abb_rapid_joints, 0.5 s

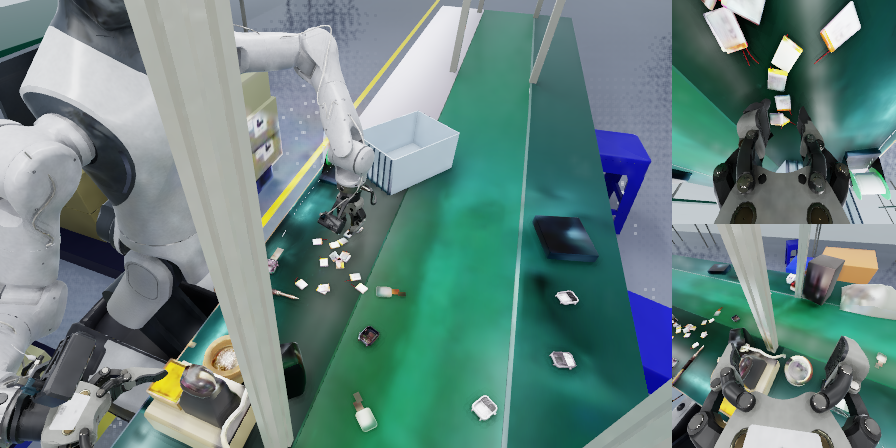R joints -95 -71 148 -119 -14 -47 73, 357 -440 290, 89 37 -27, 38 -92 -2, 121. L joints 5 -38 19 -98 51 -47 -43, 365 261 29, 0 -1 -100, -96 29 0, 35. Camera 639 -533 803, -27 69 -67, 93 37 0
T_ROB_R: MoveAbsJ [-95.4,-70.5,147.7,-118.7,-14.3,-46.7,72.8], vmax, fine, tool0;
T_ROB_R: g_MoveTo 120.6;
T_ROB_L: MoveAbsJ [5.3,-38.3,18.9,-97.9,50.7,-46.6,-43.3], vmax, fine, tool0;
T_ROB_L: g_MoveTo 34.8;

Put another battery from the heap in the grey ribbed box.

T_ROB_L: MoveAbsJ [3.7,-39.2,21.5,-97.3,49.2,-44.6,-43.2], vmax, fine, tool0;
T_ROB_L: g_MoveTo 36.1;
